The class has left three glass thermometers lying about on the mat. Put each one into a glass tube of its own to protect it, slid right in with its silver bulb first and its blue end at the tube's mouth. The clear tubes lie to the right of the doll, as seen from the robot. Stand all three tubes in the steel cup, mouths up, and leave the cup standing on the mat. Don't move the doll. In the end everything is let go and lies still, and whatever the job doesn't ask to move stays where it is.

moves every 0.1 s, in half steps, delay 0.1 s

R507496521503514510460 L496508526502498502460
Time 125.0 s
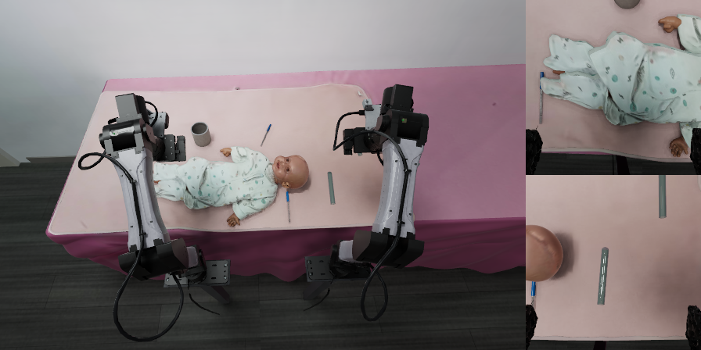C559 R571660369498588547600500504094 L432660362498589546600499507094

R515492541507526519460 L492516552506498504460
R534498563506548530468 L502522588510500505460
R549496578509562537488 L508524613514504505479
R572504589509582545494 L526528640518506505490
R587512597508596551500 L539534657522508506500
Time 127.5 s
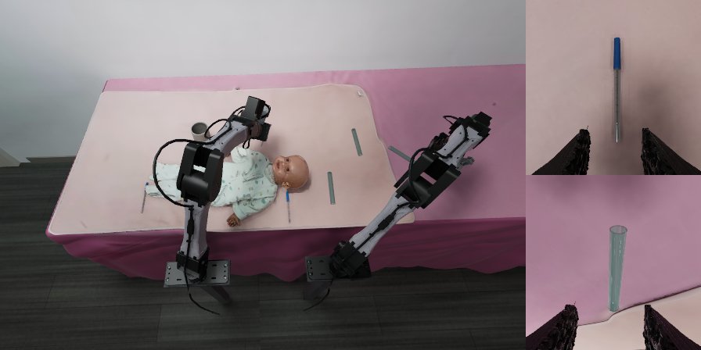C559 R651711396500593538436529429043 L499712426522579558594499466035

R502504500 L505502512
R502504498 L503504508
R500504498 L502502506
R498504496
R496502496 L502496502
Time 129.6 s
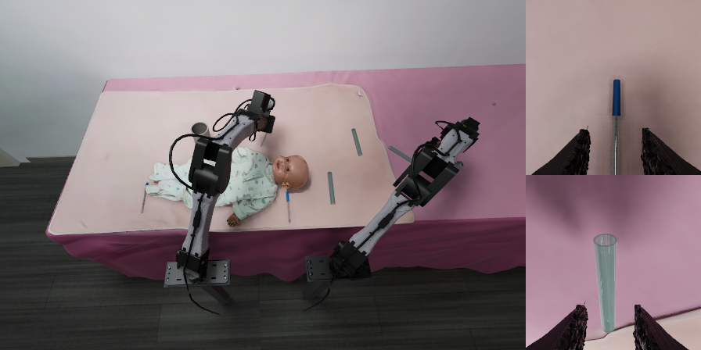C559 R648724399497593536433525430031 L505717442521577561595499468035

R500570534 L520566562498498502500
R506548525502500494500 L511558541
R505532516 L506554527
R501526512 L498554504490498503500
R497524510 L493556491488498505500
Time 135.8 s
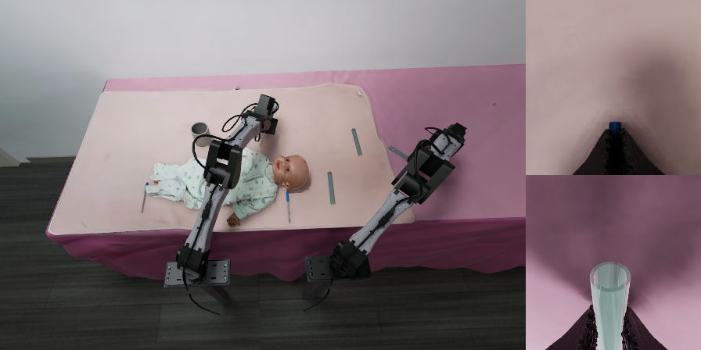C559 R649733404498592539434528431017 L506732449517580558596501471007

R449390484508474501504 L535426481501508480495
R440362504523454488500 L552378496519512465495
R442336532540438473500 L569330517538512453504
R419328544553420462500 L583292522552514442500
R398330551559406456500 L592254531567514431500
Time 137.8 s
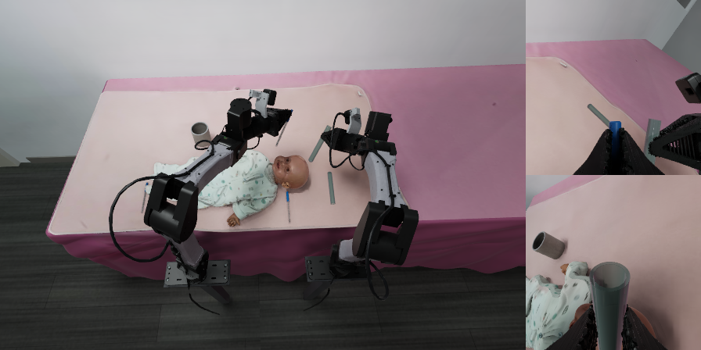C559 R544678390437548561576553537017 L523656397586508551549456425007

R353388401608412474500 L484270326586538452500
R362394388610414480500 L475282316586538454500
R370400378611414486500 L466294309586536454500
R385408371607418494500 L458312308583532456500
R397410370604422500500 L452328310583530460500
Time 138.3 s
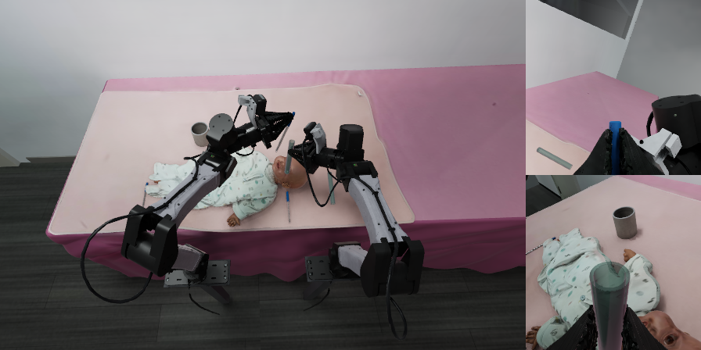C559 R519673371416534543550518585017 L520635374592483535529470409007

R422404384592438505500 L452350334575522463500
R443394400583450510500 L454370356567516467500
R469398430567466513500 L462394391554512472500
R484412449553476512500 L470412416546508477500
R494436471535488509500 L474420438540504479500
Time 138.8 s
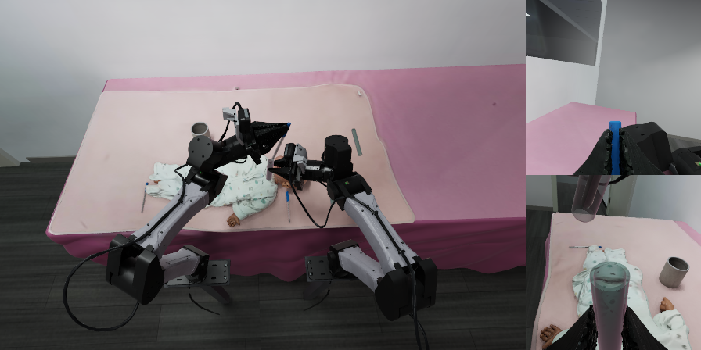C559 R505665353405522523519482597017 L515621354592466520517488402007

R497450486524494508500 L474426448536500479500
R499450490522496508500 L476426450536500479500
R501450490522496508500 L476426450536500479500
R501450490524496508500 L476424450536500479500
R501450490522496508500 L476424450536500479500
R501450490522496508500 L476424450536500479500
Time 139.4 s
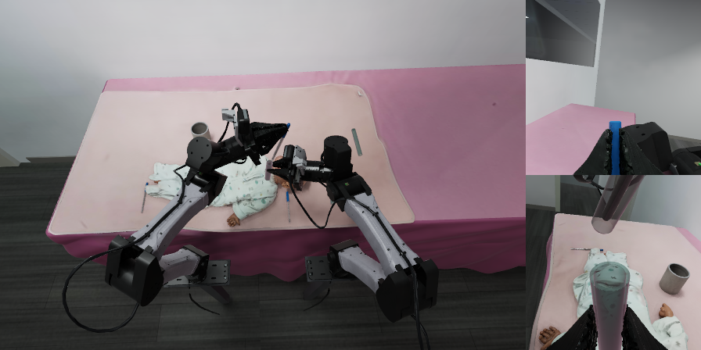C559 R504665353405521522518481597017 L515621354592466520517488402007

R501450490522496508500 L475428452536500479500
R501452490522496508500 L479436460532500480500
R501456490520496507500 L484450473525500484500
R501464492514496505500 L487462481519500487500
R500476496508496503500 L491470487513498491500
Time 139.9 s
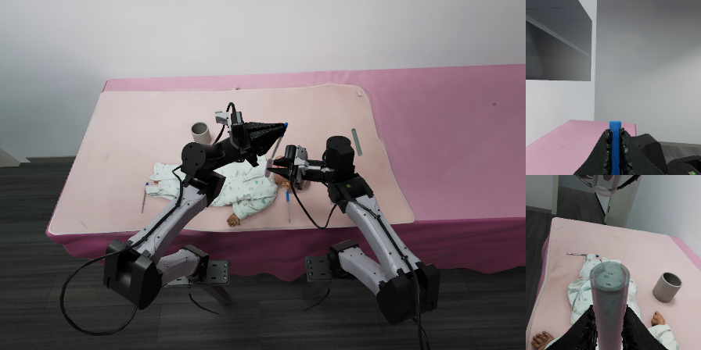C559 R504660352404517523518474595017 L513614349590458515515498401007

R500486498 L495478492509498493500
R500494500 L496484496506498496500
L496488500
L498494502
R500504502
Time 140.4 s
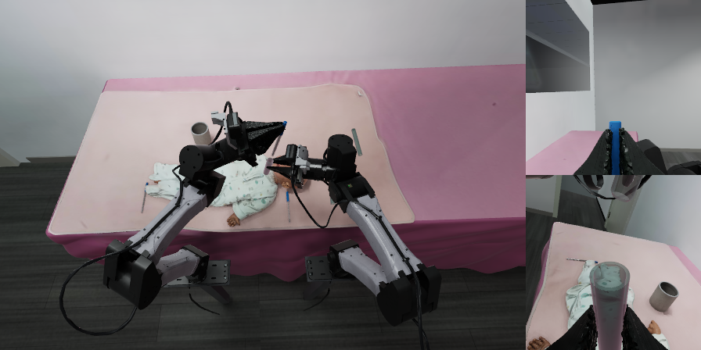C559 R504658351404516522517472594017 L512611347588455513515502401007

R500506502 L500504506
R500506502 L500504506
R500506502 L502504504
R500506502 L502504504
R500506502 L502504504
R500506502 L502504504
R500506502 L502504502
R500504502 L502504502
R502504500 L502504504
L502504502
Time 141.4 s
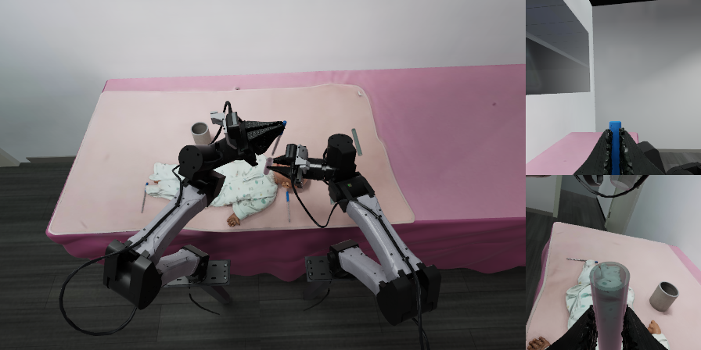C559 R504658351404516522517472595017 L512611347588454513515503401007

L502504502
L502504502
L502504502
hold
hold
hold
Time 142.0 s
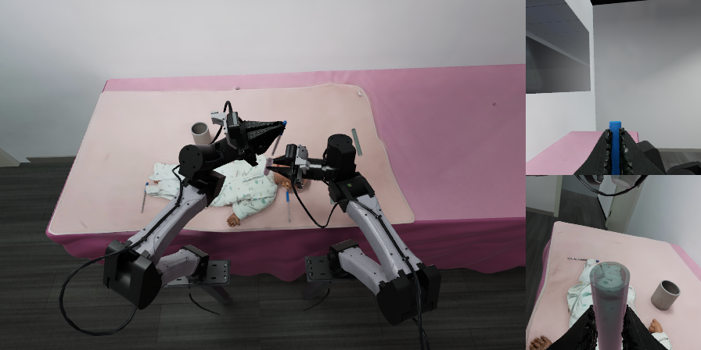C559 R504658351404516521516473595017 L513612348588455513516502401007

hold
R504490504504502502500
R507482509506504502500
R513470517508508503500
R519458521512510505500
R513460513512508503500
R506472502510502503500
R497478492508498503500
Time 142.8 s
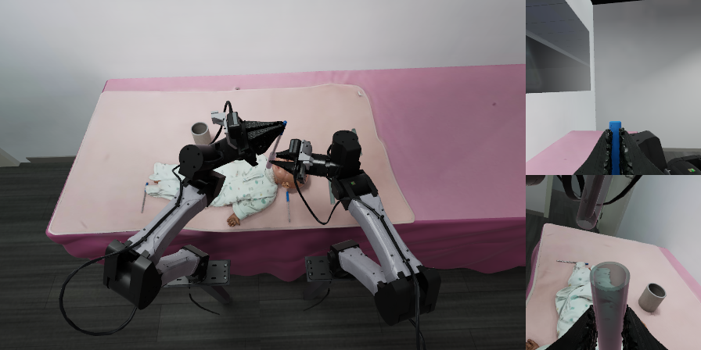C559 R506653353404514526520469593017 L513612348588455513516502401007

R493480485508496503500
R493482485506496502500
R497482488506498502500
R497484490506498502500
R499486492506498502500
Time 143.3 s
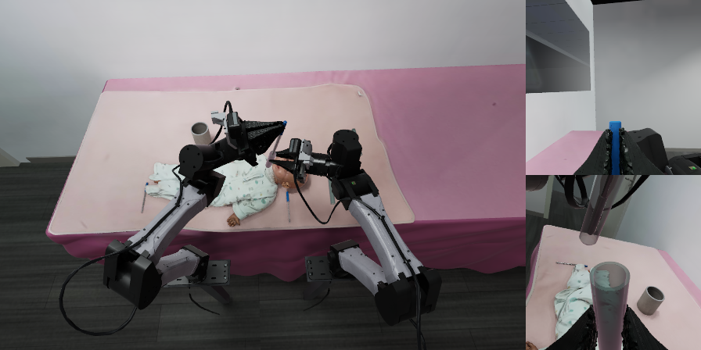C559 R506652353404513525520468593017 L513612348588455513516502401007

R499488492
R499488492
R499488492
R498490496
R498492498
R498494500
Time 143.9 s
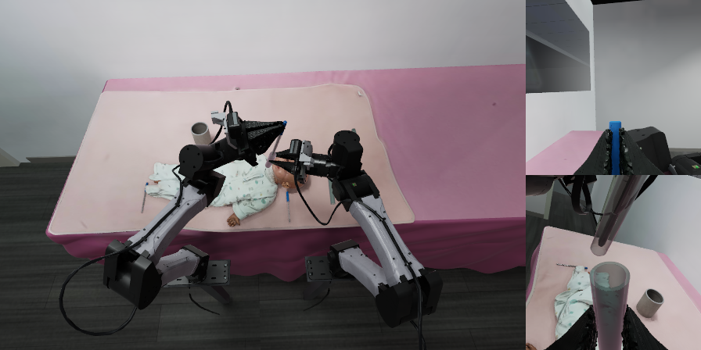C559 R506651352404513525519467592017 L513612348588455513516502401007

R498496500
R500496502
R500496502
hold
hold
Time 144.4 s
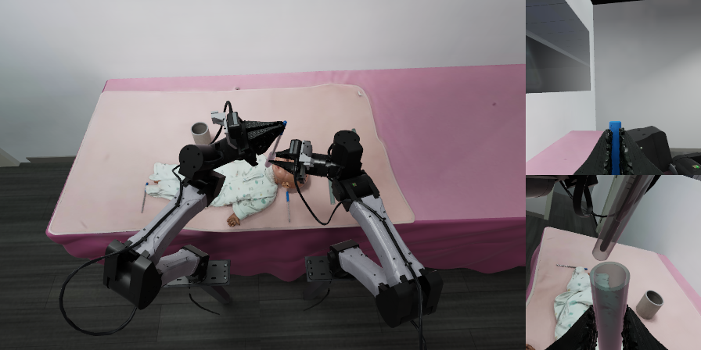C559 R505651352404512525519466592017 L513612348588455513516502401007

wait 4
R500500498
R498498494
R497490490504498500500
R497484484506498502500
R499478480506496502500
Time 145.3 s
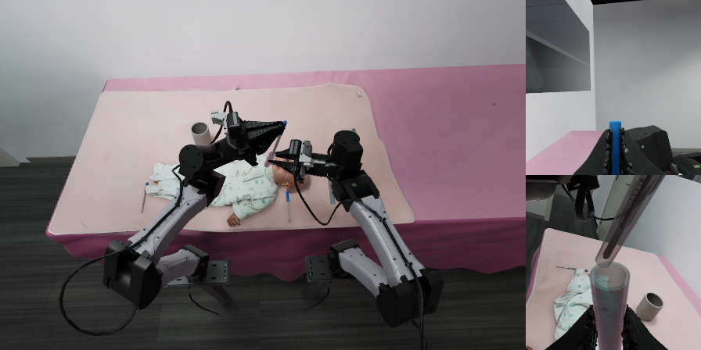C559 R505650351403511524518465592017 L513612348588455513516502401007

R500476478504496504500
R499476480487492507500
R498480478473490508500
R500476474461484511500
R500478474449482512500
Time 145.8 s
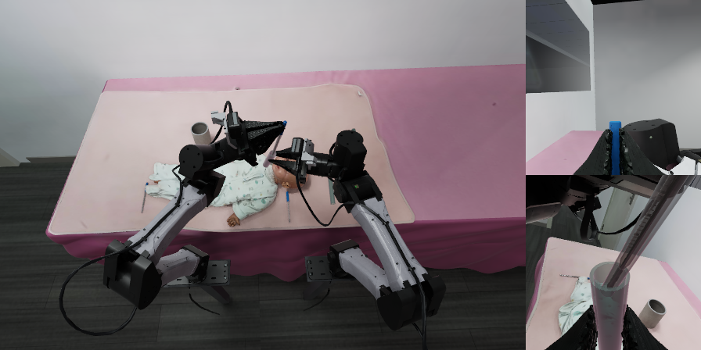C559 R505645349403508522519472594017 L513612348588455513516502401007

R502476472445478512500
R504470474445478510500
R510460479455480507500
R513458483464484505500
R515454489472488502500
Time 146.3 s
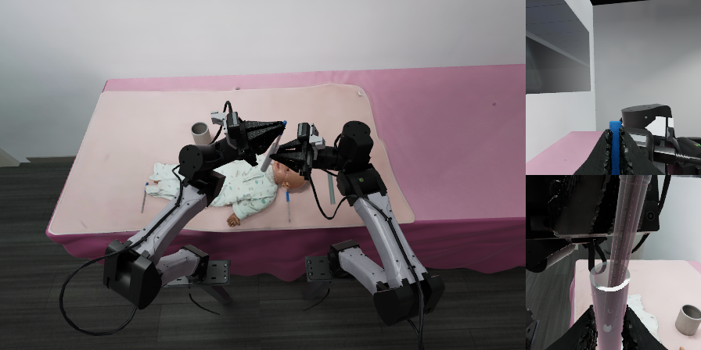C559 R506637347401505513513495599017 L513611348588455513516502401007

R515454493478494500500
R510466497484496499500
R508480501488498499500
R504498500490496499500
R504502500492496499500 L502504502
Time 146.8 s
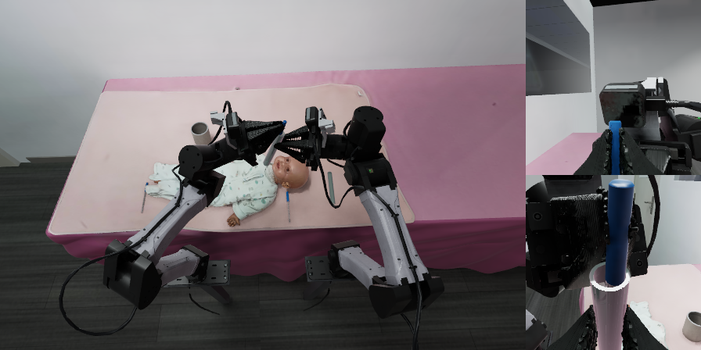C559 R508627346401504511511501599017 L512611348588454513516503401007

R502504498492498499500 L502504502
R502504500494498498500 L502504500
R502506500494498498500 L502504500
R502506500 L502504500
R502506500 L502504500
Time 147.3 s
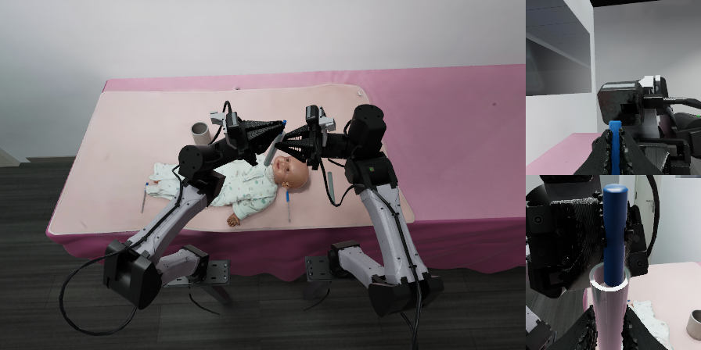C559 R508627346401505511511503599017 L512611348588454513516503401007

R502506500
R500506500
R500506500
R500504500
hold
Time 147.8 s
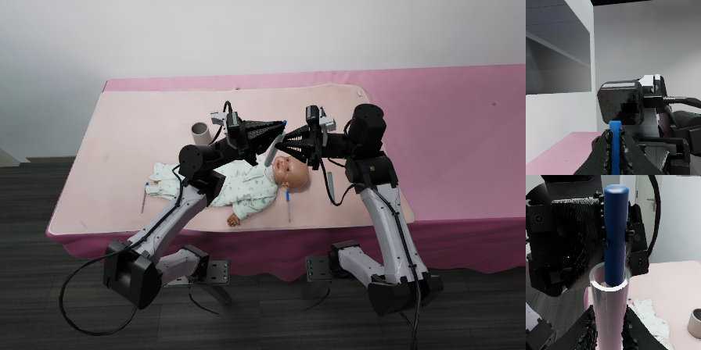C559 R509627346401505510511503599017 L512611348588455513516503401007

hold
hold
R497504508498502500500 L496498502498500500527
R493506514498506500500 L492498503498500500527
R493506518498508498500 L487502509492498501516
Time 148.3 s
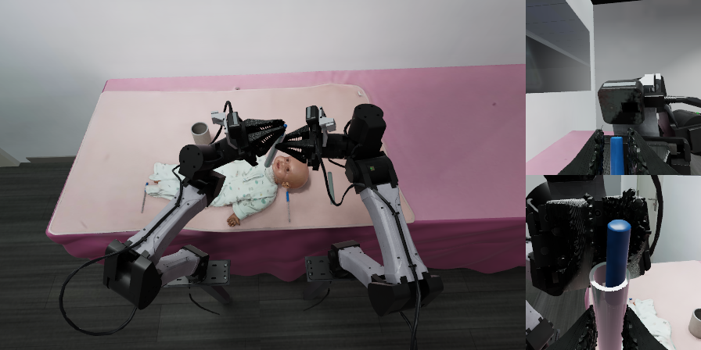C559 R509627346401505510510503599017 L513612348589456514516501401033

R494504524500512498500 L481506515488496503500
R487512543496518496500 L457514535486478503500
R480520561492522493500 L434516547486462503500
R464524586491528491500 L403536563485442507500
R454528609493534491500 L384556574483428513500
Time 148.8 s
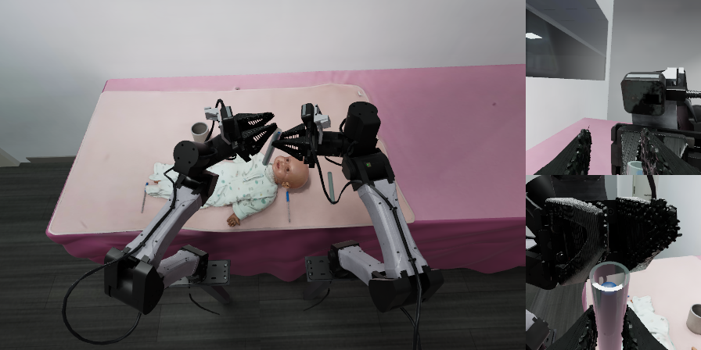C559 R505630351401508513514507599017 L504616356587462531530492405033

R441540626489540487500 L370590585478416522500
R432548633485544487500 L363614592476410532500
R429544629487546489500 L361634586471412540500
R429540625489546491500 L360644580467418546500
R431532619490548493500 L357640570462426551500
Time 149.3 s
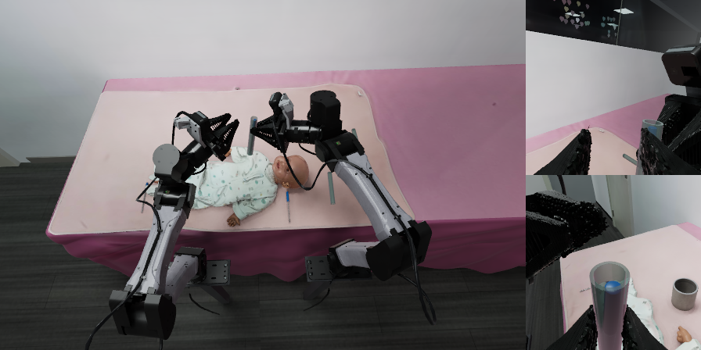C559 R492642369405522524528517594017 L480632370566482573572487431033

R433526618494550498500 L353632562460434553500
R434522612496552500500 L353628541456442555500
R436520610498552502500 L354620524454450555500
R438516608500554504500 L356610502450456553500
R440514604501556508500 L357606488446462550500
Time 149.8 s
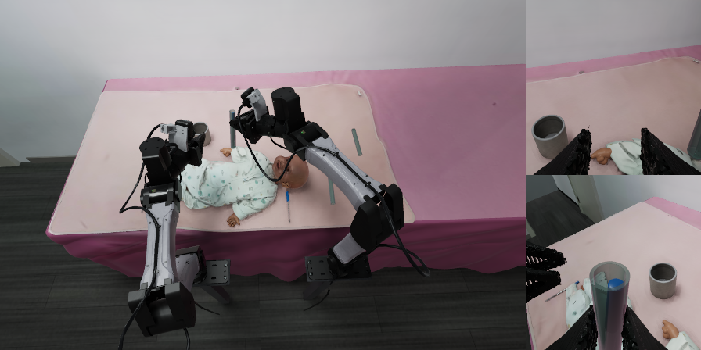C559 R475654387416534542551523583017 L448664380528531591596496472033

R443516598503556508500 L358604472441468546500
R443516596505556508500 L358604462437474540500
R449522591506558506500 L362602446431478533500
R452528585508558505500 L366600438428482527500
R458534575510556501500 L371596429426486519500
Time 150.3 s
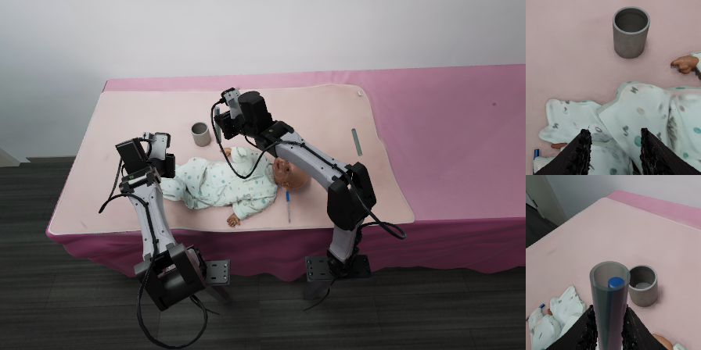C559 R463665399428539557568523569017 L422685374503569573600505492033

R461536571512552499500 L373594421425488511500
R463534564516548497500 L378590417428490503500
R466532558518546497500 L386588416430492497500
R467524544516538499500 L403574433444492496500
R465516534516530503500 L418562448458494495500
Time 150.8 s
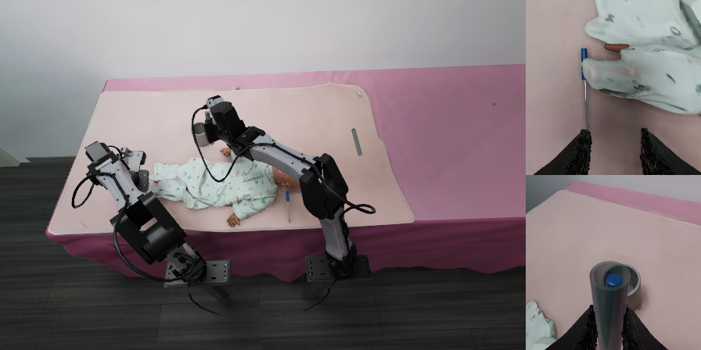C559 R453678407445545571583514555017 L397705360498595532600501503033

R480508529512522505500 L448536476478498496500
R494504528508518505500 L468520498492500499500
R502496526506516506500 L486504505
R504492524507514509500 L489498507
R503494518506514506500 L489496507
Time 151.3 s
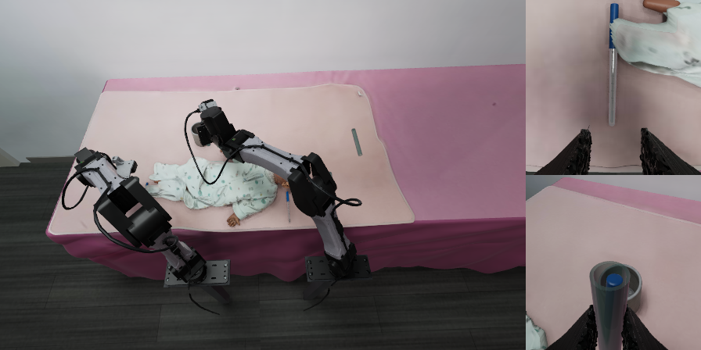C559 R449682409450545574585511552017 L390713355501598519600498507033

R503498516506514506500 L489496507
R503498516506514506500 L489496507
R503498516506514506500 L489496507
R503498516506512506500 L490498505
R501494514506508504500 L494500504
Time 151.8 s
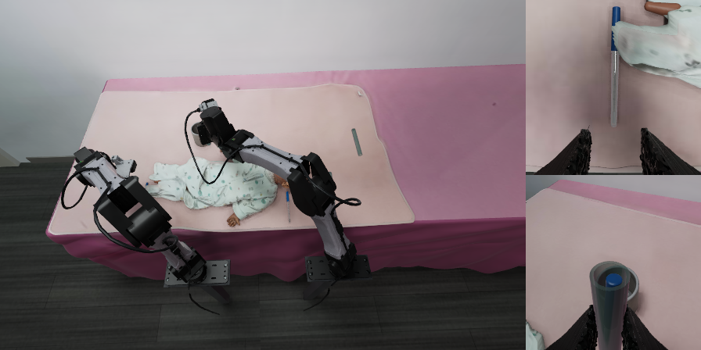C559 R450683410452544576587511548017 L389712356500598520600499507033

R501492510504506504500 L496500502
R500490504 L496500502
R498492502 L496500502
R498494500
hold
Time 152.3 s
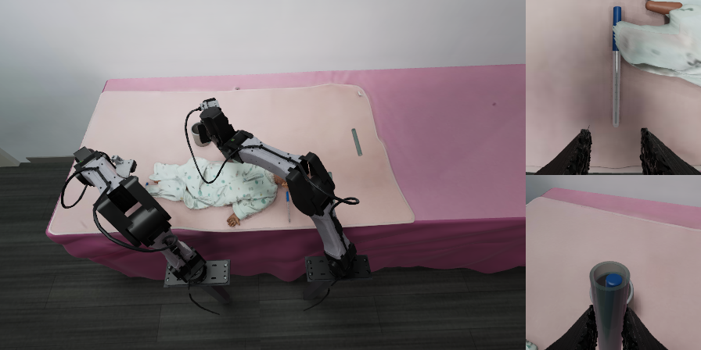C559 R450681411454542578588512546017 L389712356500598519600499506033

hold
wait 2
R499500520504500498500 L506510494498500496500
R499496542510500497500 L513522489494500494500
R487500565514502499500 L513520489494500494500
R480508583514502499500 L513518489496498494500
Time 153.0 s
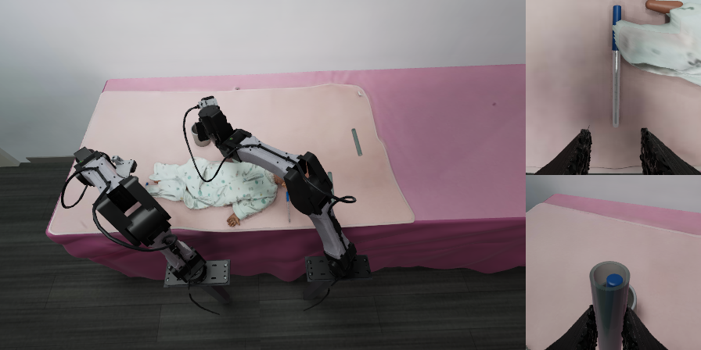C559 R447680415453539579588512546017 L389713356501598519600498506033

R475510596516504501500 L511514489
R473510598516504503500 L511514489
R476510580516504505500 L511514491
R479512563514502505500 L509514491
R493542536508500501500 L494516506504500502500
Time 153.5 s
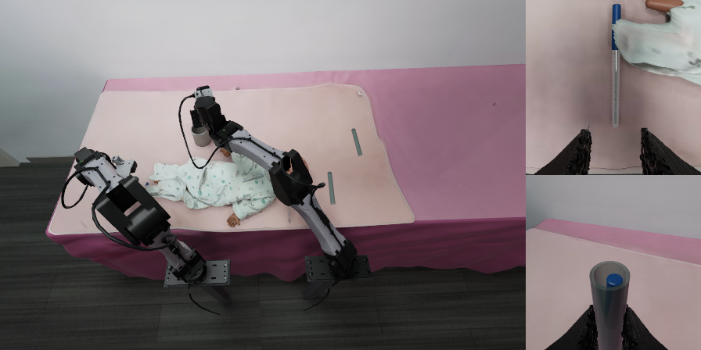C559 R441683433454529584589513544017 L389714355501598518600498506033

R501566520502500496500 L478516521511500511500
R507578509500500494500 L472542524513500513500
R510592507499498492500 L472566524513498513500
R510604505497498492500 L483584513509498509500
R510606503497498492500 L489588507506498506500
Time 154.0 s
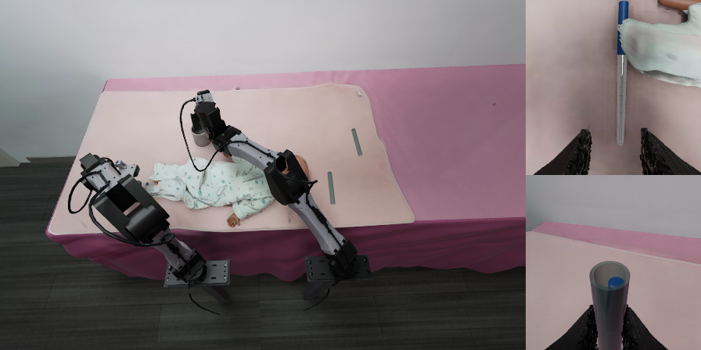C559 R440692434454527585589513544017 L388724356499598520600499506033

R512592503497498490500 L494566504504500504500
R512578501497498490500 L496548500502500502500
R504548498498498494500 L494520504
R496526494500496498500 L494506504502500502500
R496522494 L494508504
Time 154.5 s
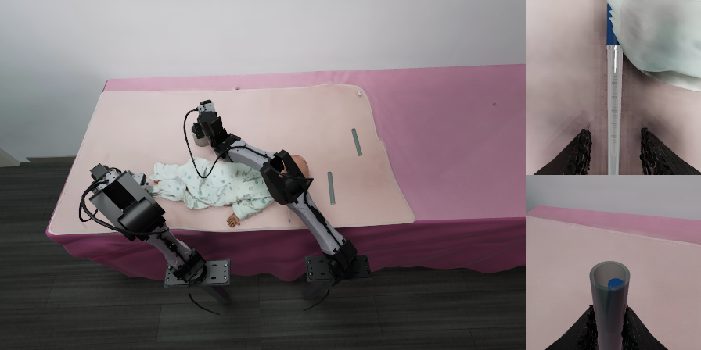C559 R440700434454528584589513544017 L390733354501598519600498506033

R498526494 L494508504
R500528494496496496500 L494508504
R502530494496496496500 L494508504
R500532494496496494500 L494508504
R500530494496496494500 L494506504
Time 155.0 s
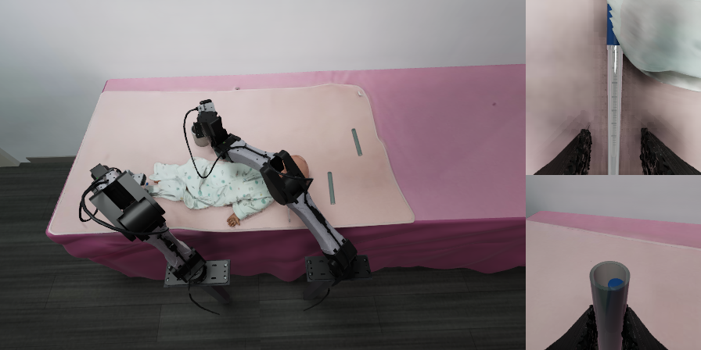C559 R440700434454527585589513544017 L390733355501598519600498506033

R500522496496498496500 L494506504
R500514496 L496506502
R498510498 L498506502
R498508498 L498506500
R500506500 L498506500
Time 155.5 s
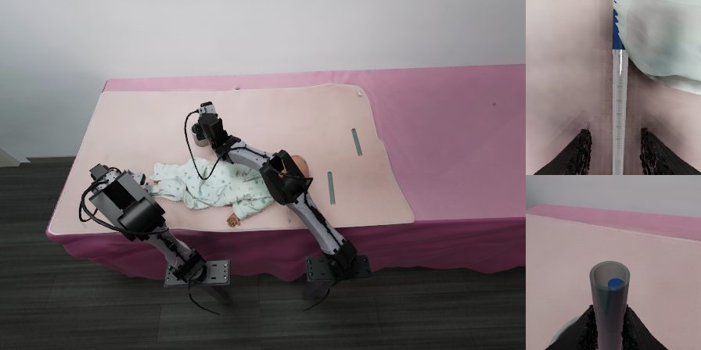C559 R440703434454529584589512544017 L389733355500598520600499506033

L500506500
L500506500
L500506498
L500506498
L502506498
L502506498
L502506498
R496502494500502498525 L502506498498500498494
R495506488500504496525 L500504498498502500494
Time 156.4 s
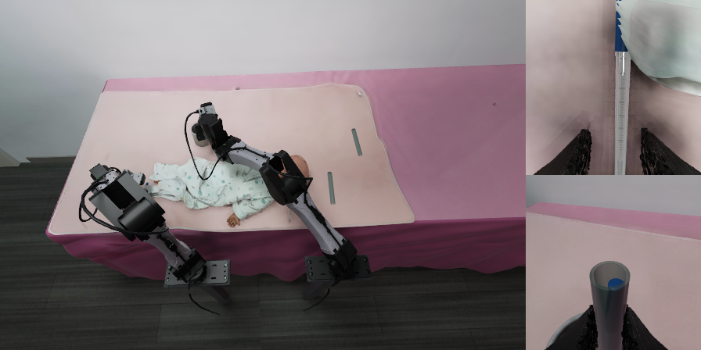C559 R440703434454529584589512544026 L389733355499598521600500506032

R497504490500504496516 L502502498500502500487
R499504492 L502502498498502500487
R503474488504504502500 L508494499500502494487
R509442487508506507500 L514488501501502490490
R518430469507506509500 L512488495499504490492
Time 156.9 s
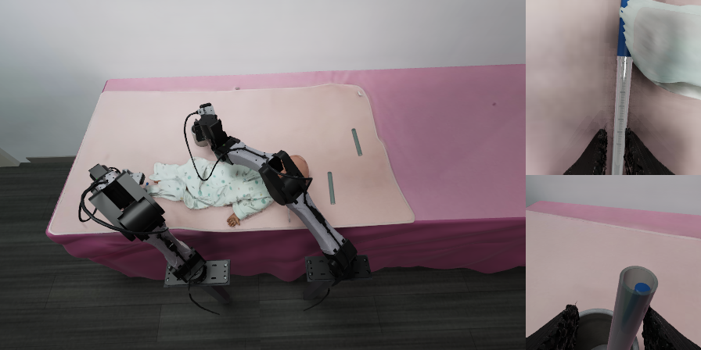C559 R440705433454530584589512545042 L388733356499597522600500506012

R525402454511504511500 L511490493499504488494
R532376442511502513500 L495488486499506490495
R532352442515502515500 L479486478498506494495
R525360460515504517500 L460486471498504498495
R520388475513506515500 L448486468498504502504
